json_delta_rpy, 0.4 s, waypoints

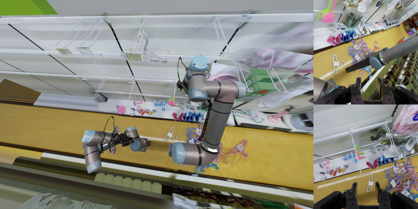R 456 -133 1301, 16 -1 -99, -28 -96 -4, 41. L 52 253 1131, 0 -71 -71, -51 -61 61, 36. Camera 81 2 1898, 37 10 -92, 11 -99 -6

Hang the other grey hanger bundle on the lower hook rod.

{"right": {"position": {"x": 76.8, "y": 63.6, "z": -150.2}, "rotation": {"roll": -9.7, "pitch": 13.0, "yaw": 6.2}, "grip": 0.46}, "left": {"position": {"x": 0.2, "y": -0.3, "z": -0.1}}}
